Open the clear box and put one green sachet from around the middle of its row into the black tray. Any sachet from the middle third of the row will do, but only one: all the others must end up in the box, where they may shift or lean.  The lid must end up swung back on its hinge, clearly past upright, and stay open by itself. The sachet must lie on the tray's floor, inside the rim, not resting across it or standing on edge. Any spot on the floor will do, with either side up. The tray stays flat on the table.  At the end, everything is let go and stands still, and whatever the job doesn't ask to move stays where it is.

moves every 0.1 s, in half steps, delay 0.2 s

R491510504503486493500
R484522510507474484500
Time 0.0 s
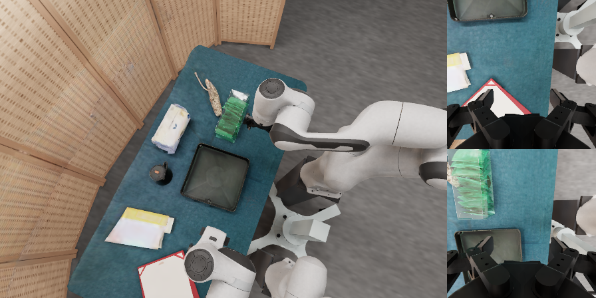C573 R537749340504600498593496462085e643660296 L489748226502600498592497462085e596661181

R474532514509462477500
R467540517511456473500
R461544519512454471500
R457546519512454469500
R456544522512452469500
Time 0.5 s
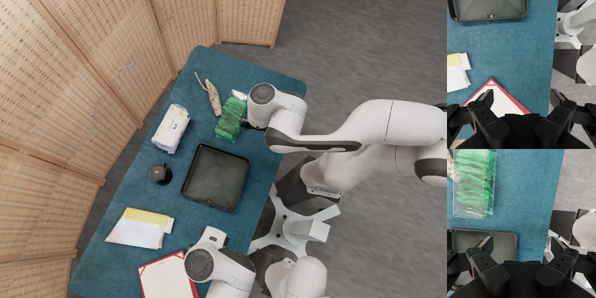C573 R536752341512599504597489477085e637658299 L489748226502600498592497462085e596661181

R456544522510452471500
R456544522510452471500
R456542522510452471500
R456542522512452471500
R457542519512452471500
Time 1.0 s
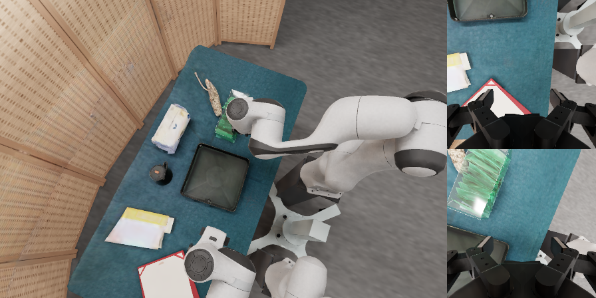C573 R530759344526595516596474503085e622654304 L489748226502600498592497462085e596661181

R457542519510452471500
R457542519510452471500
R457542519510452471500
R457542519510454471500
R459542519512454471500
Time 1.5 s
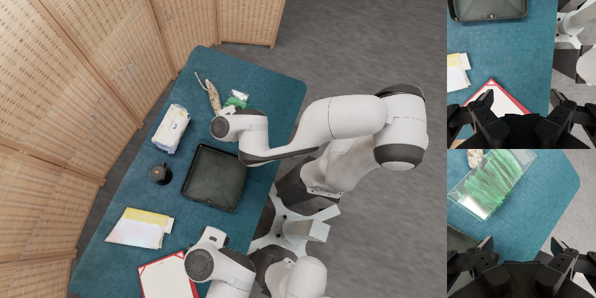C573 R524766347534589532586458527085e607653308 L489748226502600498592497462085e596661181

R459542519512454469500
R459542519512454469500
R459542519512454469500
R459542519512454469500
R461540519512454469500
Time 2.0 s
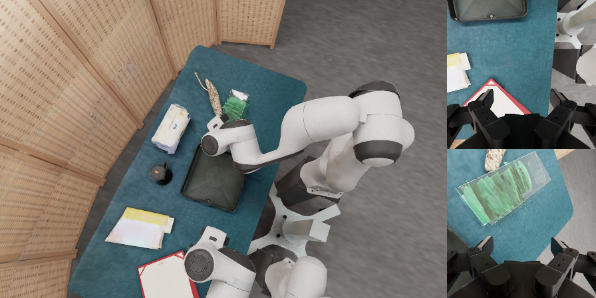C573 R518772351536580548568443546085e595655311 L489748226502600498592497462085e596661181

R463538518510456471500
R466534515511460473500
R470528513509466477500
R477518509506478482500
R479516509505482485500
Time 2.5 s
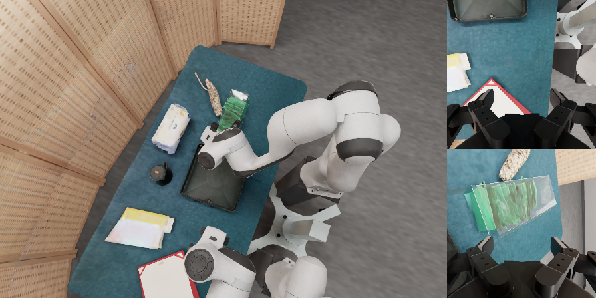C573 R513779354533572562544431557085e585657312 L489748226502600498592497462085e596661181

R481512508505482487500
R482512510507480486500
R481516508507480484500
R481518508507478484500
R485514505506484489500
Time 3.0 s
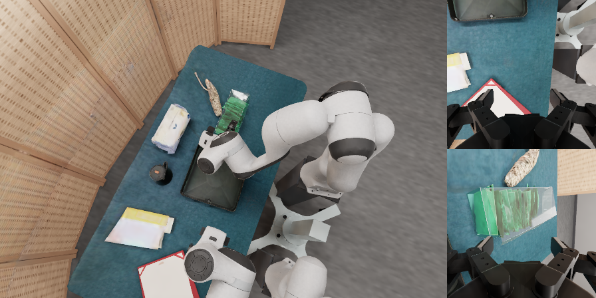C573 R510782355530568567533427559085e581659313 L489748226502600498592497462085e596661181

R489510504504490491500
R490506502503494493500
R490502502503494495500
R490502502503496495500
R492502502503496495500
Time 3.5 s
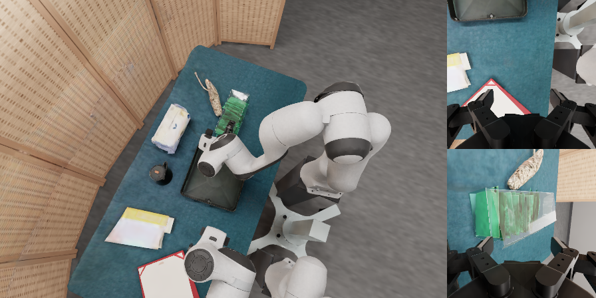C573 R509783356529566570527425560085e578660313 L489748226502600498592497462085e596661181

R494504501503496495500
hold
hold
hold
hold
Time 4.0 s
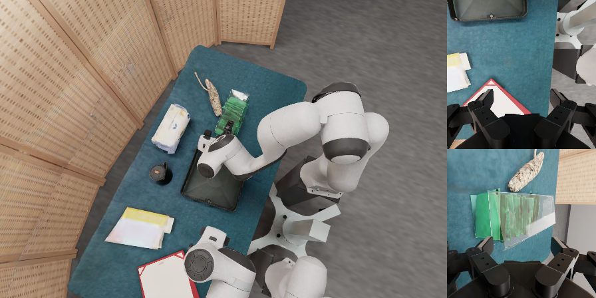C573 R508784356528565571524424560085e577660313 L489748226502600498592497462085e596661181

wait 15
R508502509
R512506516
R515512523
R518520529
R517526533
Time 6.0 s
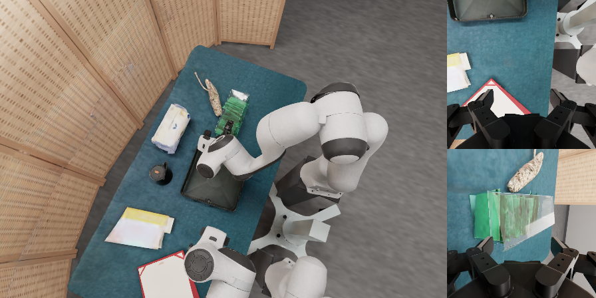C573 R508784357529564572523423559085e577661314 L489748226502600498592497462085e596661181

R515534534
R509530525
R506526517497502505500
R498510509497502505500
R491496506497502505500
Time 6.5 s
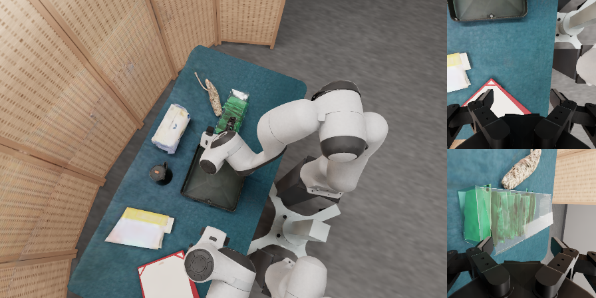C573 R511785362530562572522422559085e577661315 L489748226502600498592497462085e596661181

R476472511497502505500
R463452516497502505500
R442440527
R431438533
R420458536494504501500
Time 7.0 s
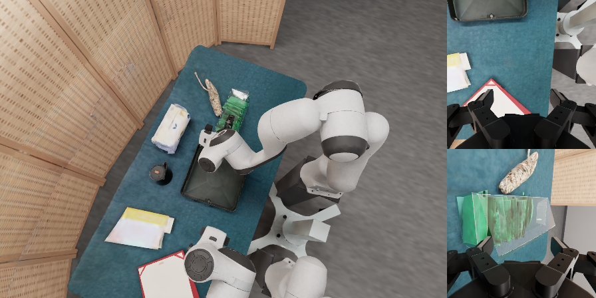C573 R508782363528563573523422558085e577660315 L489748226502600498592497462085e596661181

R414478537494506499500
R431500529493506497500
R428528528495508495500
R426546528495508495500
R460554525480508502460
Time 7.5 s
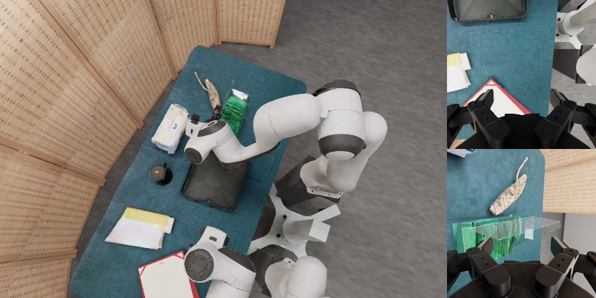C573 R494771369526563573523422558085e576661316 L489748226502600498592497462085e596661181

R497554523465506510460
R529550522454504514460
R550538522447504520460
R563530517445502522460
R570526510446502524463
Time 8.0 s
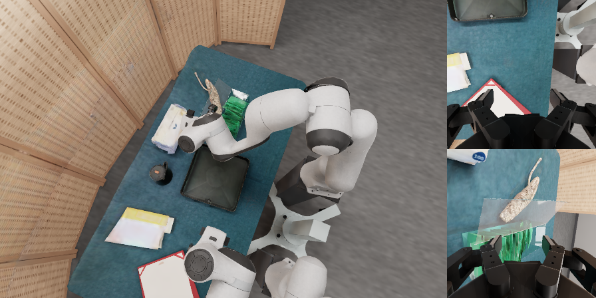C573 R490779374526573563526432568056e572664320 L489748226502600498592497462085e596661181

R572524503448502526473
R572524501448502526483
R570526501448502526493
R566526502449502527500
R546518502466502522500
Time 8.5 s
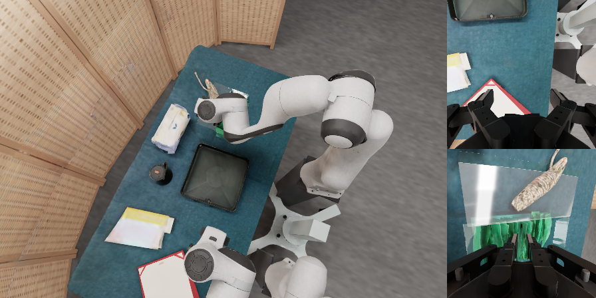C573 R502784377517592535533461586013e583659323 L489748226502600498592497462085e596661181

R542514503470502521500
R535514501471502518500
R531514500469502519500
R524510505479502517500
R520508508483502516500
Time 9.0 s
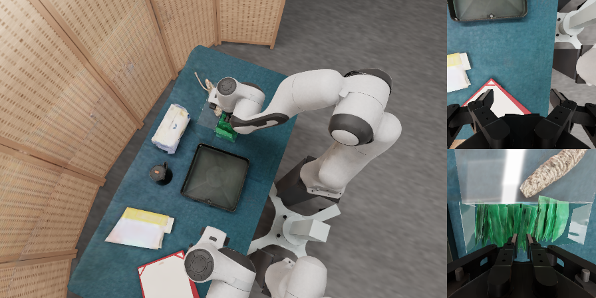C573 R511788377508599512536486592013e589657323 L489748226502600498592497462085e596661181

R518508506485504514500
R515508505485504514500
R516506509486504513500
R518506508486504513500
R519506510486504513500
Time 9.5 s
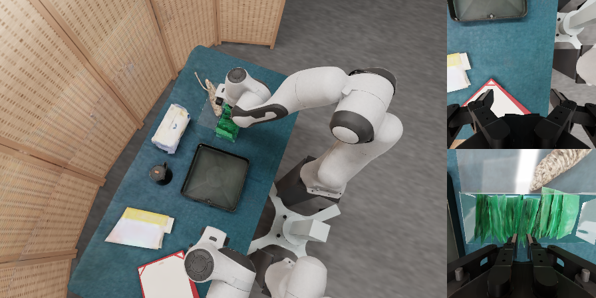C573 R515790378503600499536500593013e591657324 L489748226502600498592497462085e596661181

R516506509490504510500
R512504508493506508500
R505502505497506507500
R503500503497504505500
R501500504499504504500
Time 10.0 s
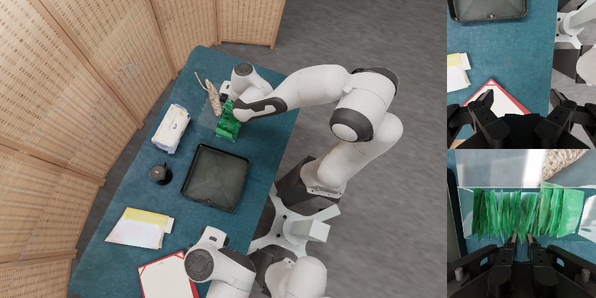C573 R518791379499600493536507593013e592657325 L489748226502600498592497462085e596661181

R501500504499504504500
R501500504499504504500
R501500504
hold
hold
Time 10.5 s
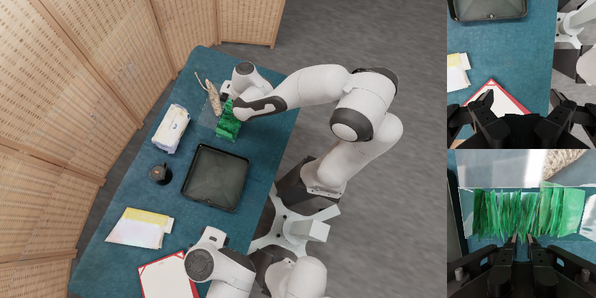C573 R518791379498600491537509593013e592657325 L489748226502600498592497462085e596661181

hold
hold
hold
hold
R488506501500506500500
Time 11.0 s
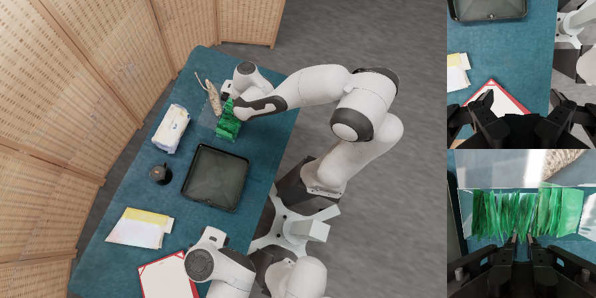C573 R518791379497600492537509592013e592657325 L489748226502600498592497462085e596661181

R480510500500510500500
R472514502500512500500
R469518500500514498500
R465520501500512498500
R465520501500512498500
R464522504500510498500
R466524505498508498500
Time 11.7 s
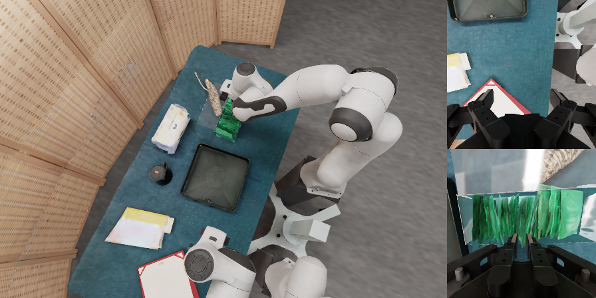C573 R516791379496600493542508591013e591657325 L489748226502600498592497462085e596661181

R469524507498506498500
R473520506498506498500
R475516505
R478512503
R478510503
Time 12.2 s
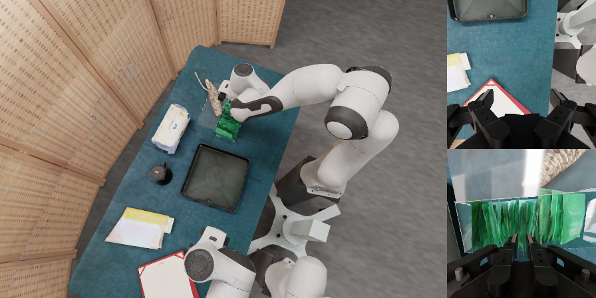C573 R514793380495600493544509590013e589658327 L489748226502600498592497462085e596661181

R480508502
R480508502
R482508502
R488508501
R494506501
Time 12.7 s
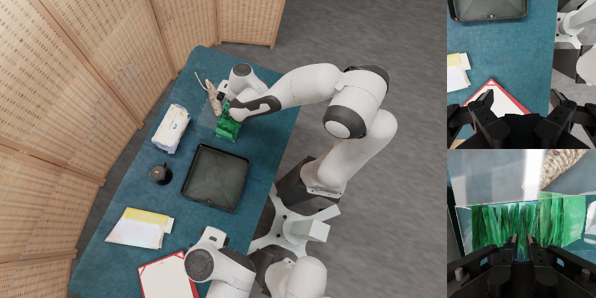C573 R512794380495600492545509589013e588659328 L489748226502600498592497462085e596661181

hold
hold
R504496499
R506496499
R506496499
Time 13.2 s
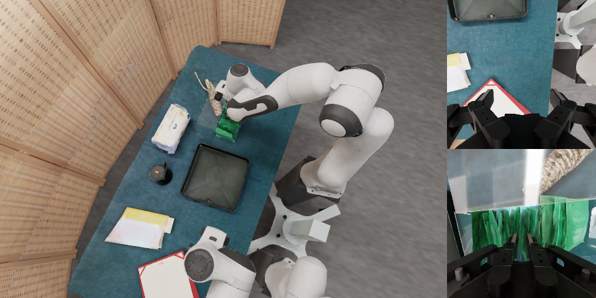C573 R511795380496600492546509588013e586660329 L489748226502600498592497462085e596661181

R506496499
R506496499
R506496499
R506496499
R506496499
R506496499
R506496499
R506498499
R506500499
R504500499
R504502501
hold
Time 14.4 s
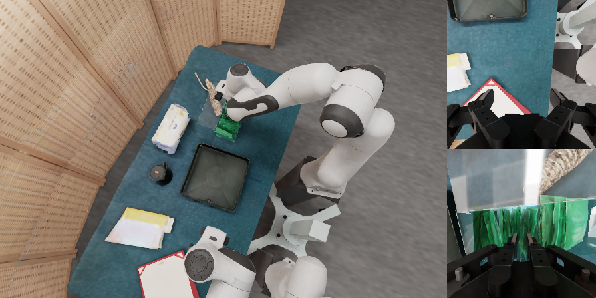C573 R511795380496600492546509589014e586659329 L489748226502600498592497462085e596661181

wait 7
R500508500
R500516500
R500518500
R498516502
R495514503
R493512504
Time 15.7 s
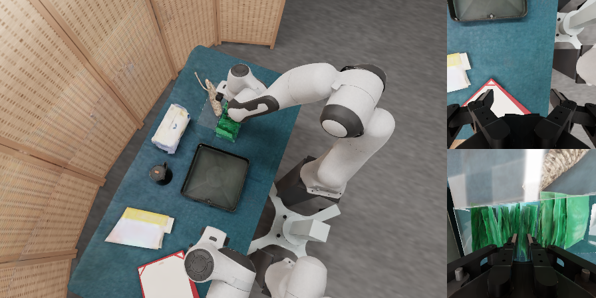C573 R512795379497600491546509589014e586659329 L489748226502600498592497462085e596661181

R489512496
R487512488
R486510481
R482508471
R481506467
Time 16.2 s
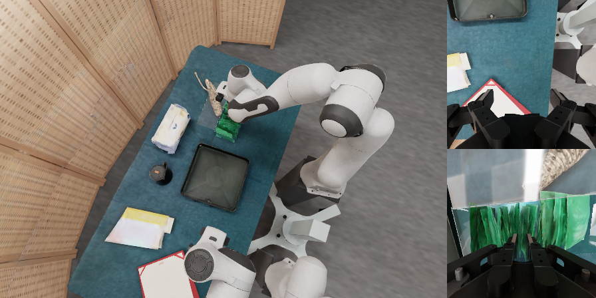C573 R512796379496600492546509589014e586659329 L489748226502600498592497462085e596661181

R482506465
R487506470
R491506475
R496498482
R497490486
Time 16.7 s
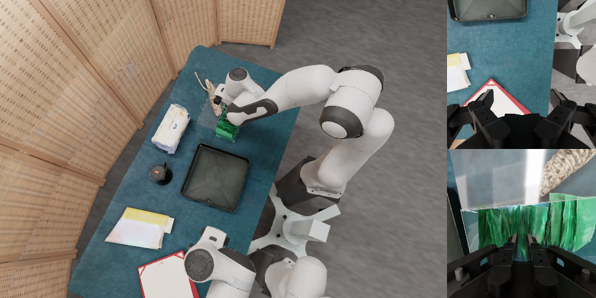C573 R510796376496600492545509589014e586659328 L489748226502600498592497462085e596661181

R502484498
R506478509
R513480522
R517484529
R519488531
R516490527
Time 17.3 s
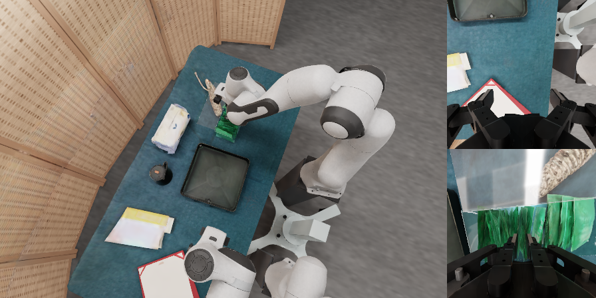C573 R510795378495600493546509588014e586659328 L489748226502600498592497462085e596661181

R513492522
R508490517
R505492515
R503494516498494498500
R503498516497494497500
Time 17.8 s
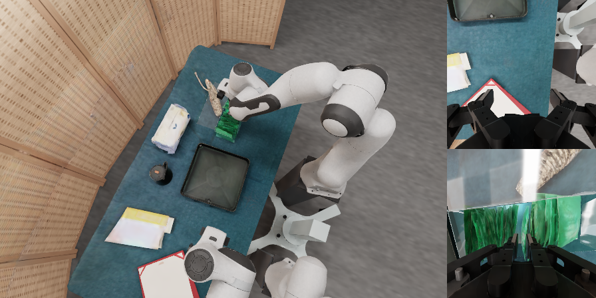C573 R513795383495600494547508588014e587659329 L489748226502600498592497462085e596661181

R503498514497496497500
R500498510
R497498507
R497500503496496499500
R495500503496496499500
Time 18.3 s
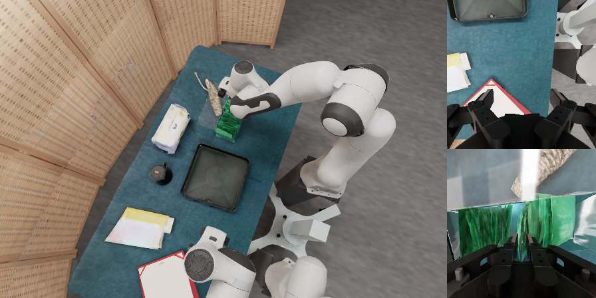C573 R514795385495600494547507588014e587659329 L489748226502600498592497462085e596661181

R495500503
R495500503
R496502501
hold
hold
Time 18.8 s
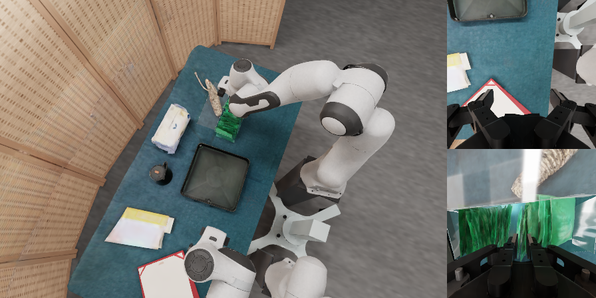C573 R514794385496600493545508589014e587659330 L489748226502600498592497462085e596661181

hold
hold
hold
hold
hold
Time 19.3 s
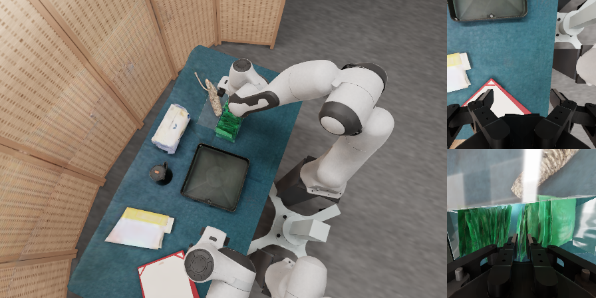C573 R514795385496600492545509589014e587660330 L489748226502600498592497462085e596661181

R499502494
R498506490
R498512490
R498518490
R496520491
R496520493
R494518493
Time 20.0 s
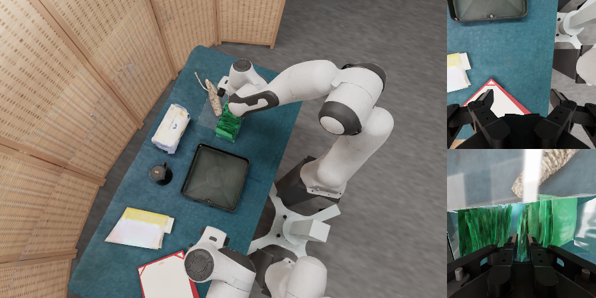C573 R514796385496600491546509588014e586660331 L489748226502600498592497462085e596661181

R493514495502500502496
R493512495
R493512495
R493512497
R493512497
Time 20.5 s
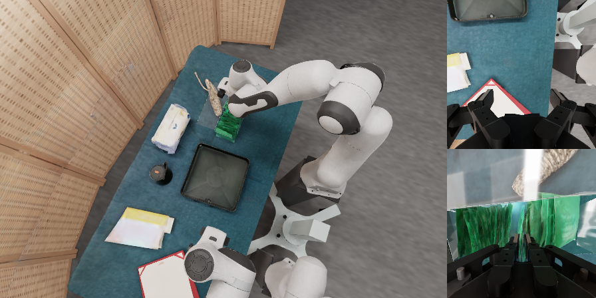C573 R514797384497600491546509588009e586660331 L489748226502600498592497462085e596661181

R493512497
R495512497
R497512497
R499510496
R499510496
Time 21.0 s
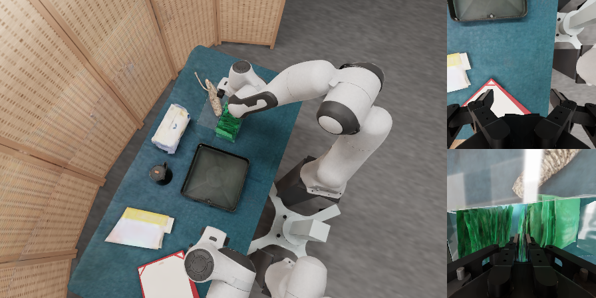C573 R513797384496600492545509589009e585660331 L489748226502600498592497462085e596661181

R499510496502500500491
R501510496502500500491
R501510496502500500494
R503508495
R503508497
R503508497
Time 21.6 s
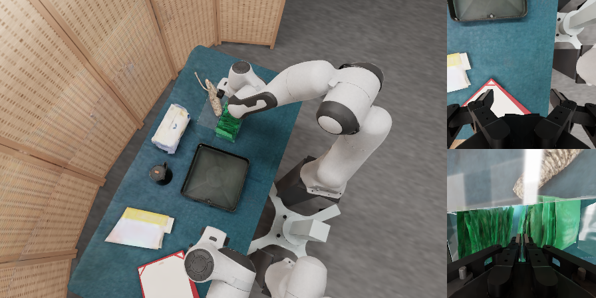C573 R513797384496600492545509589004e586660331 L489748226502600498592497462085e596661181

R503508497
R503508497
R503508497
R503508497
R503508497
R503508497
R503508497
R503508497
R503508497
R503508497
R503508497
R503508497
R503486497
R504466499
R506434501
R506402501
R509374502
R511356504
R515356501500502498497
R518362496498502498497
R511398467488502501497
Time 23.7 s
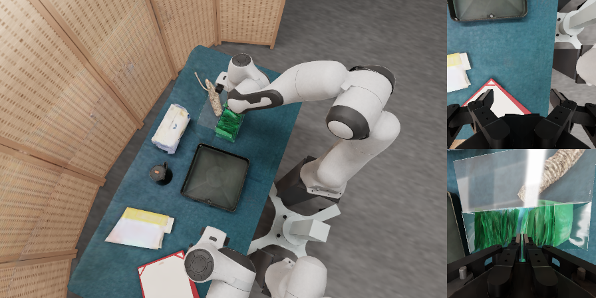C573 R511784384494600492544510589003e591657326 L489748226502600498592497462085e596661181

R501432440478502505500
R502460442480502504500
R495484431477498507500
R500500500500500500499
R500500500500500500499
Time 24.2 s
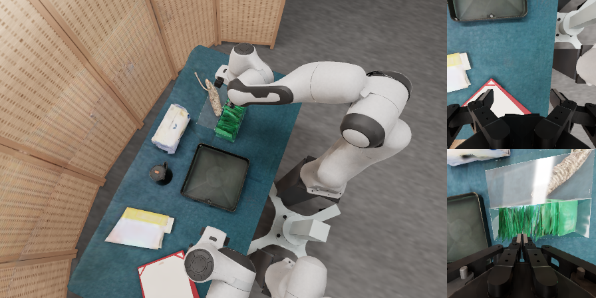C573 R510770378491598484545518588001e597655320 L489748226502600498592497462085e596661181

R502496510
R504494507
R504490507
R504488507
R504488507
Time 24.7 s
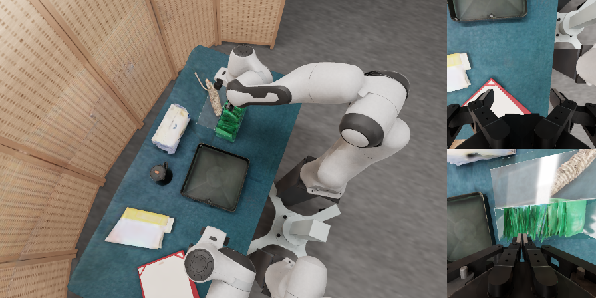C573 R509772376490598482545520587001e597655321 L489748226502600498592497462085e596661181

R504488507
R510516516511502494514
R518544525518504490506
R519548521518506490500
R520566516518506488500
R519568512518506488500
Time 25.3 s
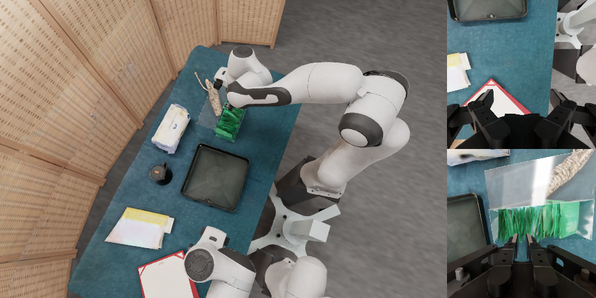C573 R509774379492599487545515588010e596655321 L489748226502600498592497462085e596661181

R517566513518506488500
R513546505512506491500
R511540504510506492500
R509532504509504494500
R509532504509504494500
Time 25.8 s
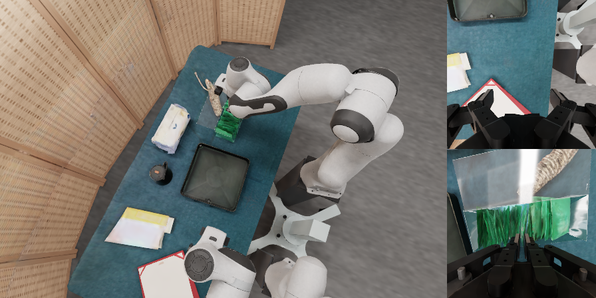C573 R512784382498600497548504588007e592657324 L489748226502600498592497462085e596661181

R509530504507504496500
R509526502507504496500
R508524500505502497500
R508522500
R508522498
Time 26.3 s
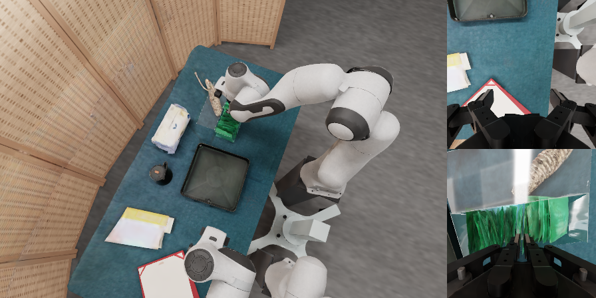C573 R512789383500600501549499587007e589658326 L489748226502600498592497462085e596661181

R508522498
R508518498
R506512499
R506508501
R506506501
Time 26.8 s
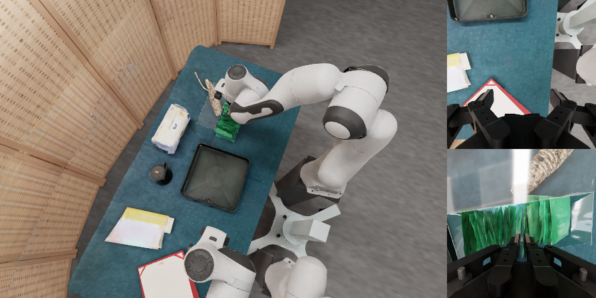C573 R513792383501600501549499587007e588658327 L489748226502600498592497462085e596661181

R506504501
R506504501
R506504499
R506504499
R504502499
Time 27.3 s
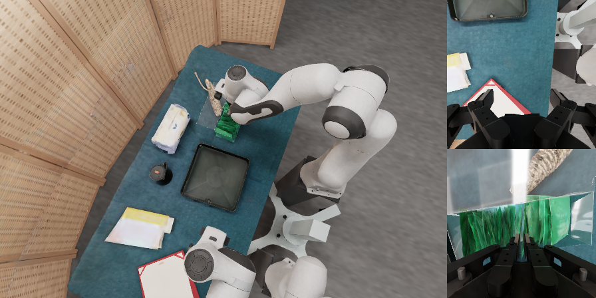C573 R513793384501600502549498587007e588659328 L489748226502600498592497462085e596661181

hold
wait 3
R499504496
R497508495
R496514491
R496512493
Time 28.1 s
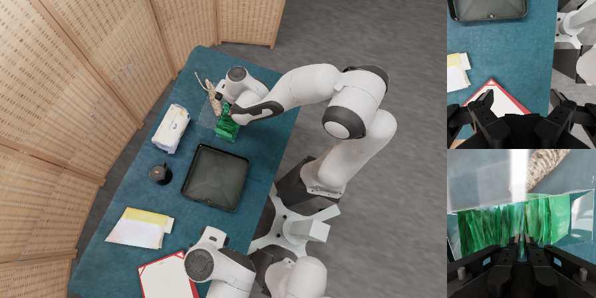C573 R513793383501600503550497587007e587659328 L489748226502600498592497462085e596661181

R497510497
R498506498
R498504500
hold
hold
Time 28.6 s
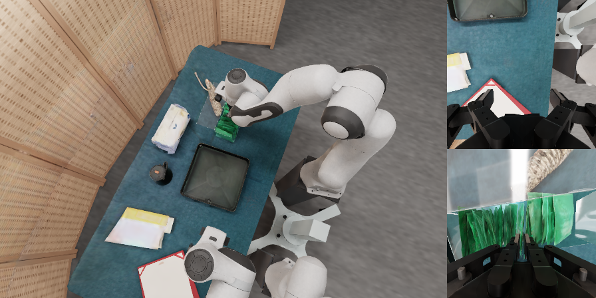C573 R513795382501600503550497587007e587659328 L489748226502600498592497462085e596661181

R500506500
R500510500
R500512500
R500512500
R500512500
R500510502
R500508502
R500508502
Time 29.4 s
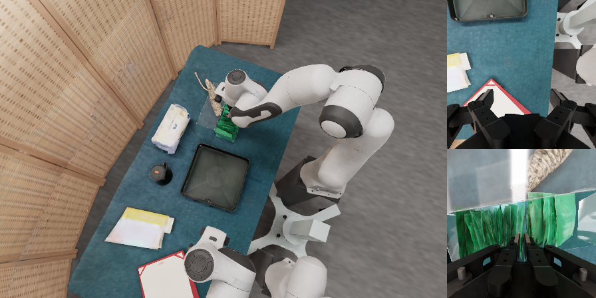C573 R513797382501600503550497587007e586659329 L489748226502600498592497462085e596661181

R500508502
R500508502
R500508502
R500508500
R500508500
R500506500
R500506500
R500506500
R500506500
R500506500
R500506500
R500506500
R500506500
R500506500
R500506500
R500506500
R500506500
R500506500
R501506504
R503506505
R504506509
R505506513
R507506515
R508506517
R507506515
R507506513
